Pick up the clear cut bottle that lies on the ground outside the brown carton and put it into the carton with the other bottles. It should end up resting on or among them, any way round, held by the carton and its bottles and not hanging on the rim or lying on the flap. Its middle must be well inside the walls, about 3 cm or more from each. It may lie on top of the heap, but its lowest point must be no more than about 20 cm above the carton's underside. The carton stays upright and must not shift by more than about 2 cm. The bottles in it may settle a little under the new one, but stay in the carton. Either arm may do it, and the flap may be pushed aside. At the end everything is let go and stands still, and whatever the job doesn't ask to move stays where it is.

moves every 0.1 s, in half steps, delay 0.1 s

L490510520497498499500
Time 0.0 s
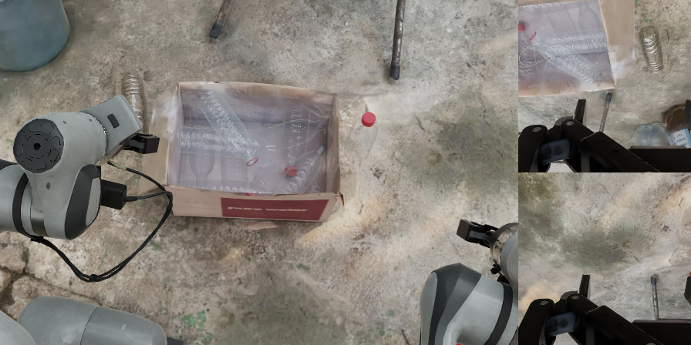C566 R600768338513588546404499528087e544724199 L438764384513586549403501525088e410723237

L479522540495498497500
L467536567490496495500
L464540579489496493500
L459548590485494492500
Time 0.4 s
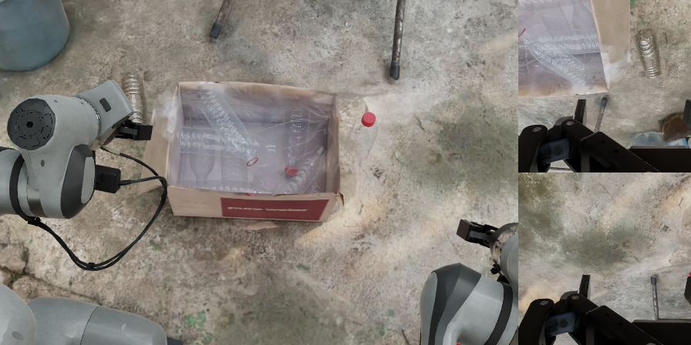C566 R600768338513588546404499528087e544724199 L431771396515589544402505522088e411713249

L458554599482494489500
L456560606480492490500
L456562606479490488500
L460566599477490488500
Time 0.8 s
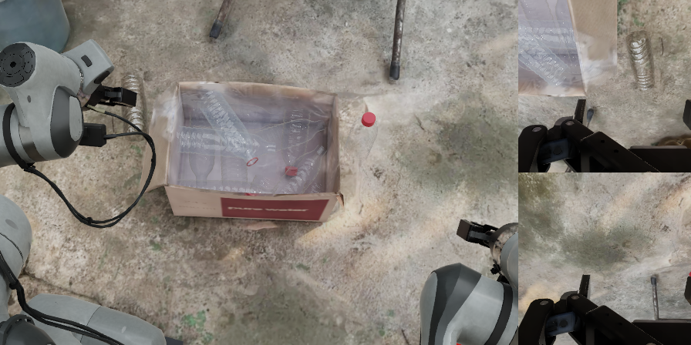C566 R600768338513588546404499528087e544724199 L422785416519593532402515513088e414700279

L460568599477492488500
L464574599476492489500
L468578598477490488500
L475586592478490490500
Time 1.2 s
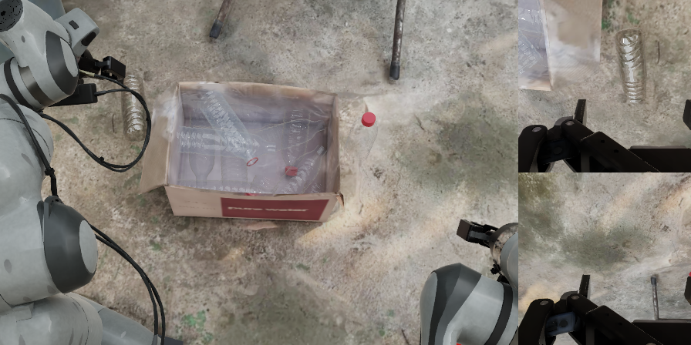C566 R600768338513588546404499528087e544724199 L414802436524596517403524501088e422700313

L478590584479492492500
L487592571481494493500
L493594563485494492500
L505582542492496494500
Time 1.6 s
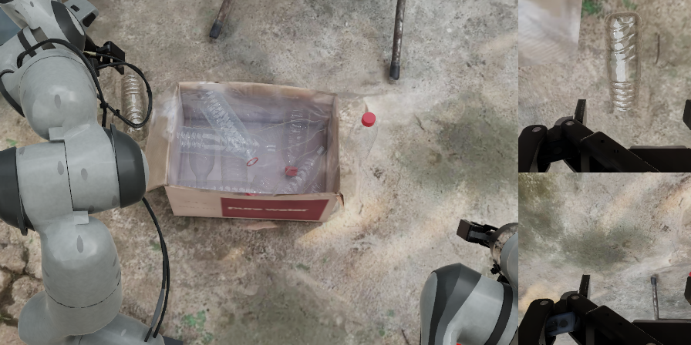C566 R600768338513588546404499528087e544724199 L411822450528596505405528491088e431711342

L509572529495498497500
L515552514
L512542511
L504520505
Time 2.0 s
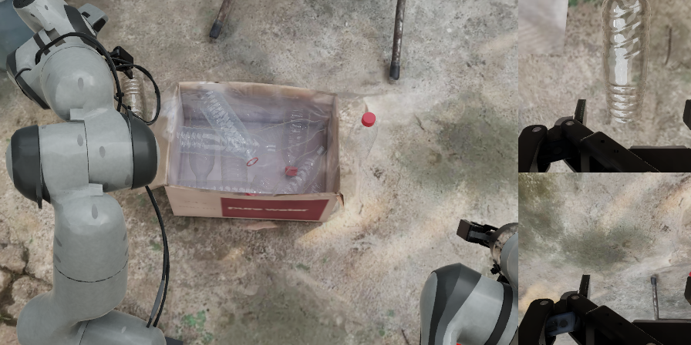C566 R600768338513588546404499528087e544724199 L413835454529596503405529490088e433719351

L501504504
L501496502
hold
hold
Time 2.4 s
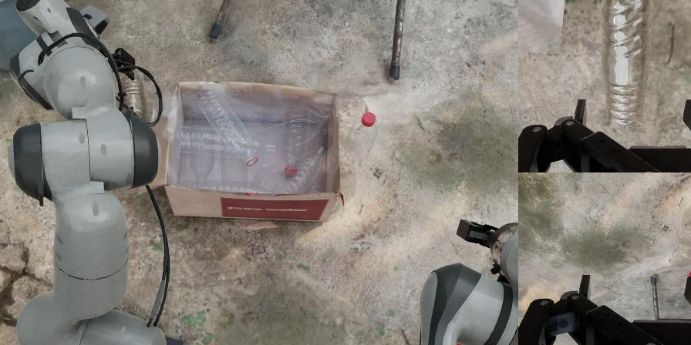C566 R600768338513588546404499528087e544724199 L413836454529596503405529490088e433720353

hold
L506522498
L510544497499498498500
L513566500499496498500
L515570501502494499500
L518562503
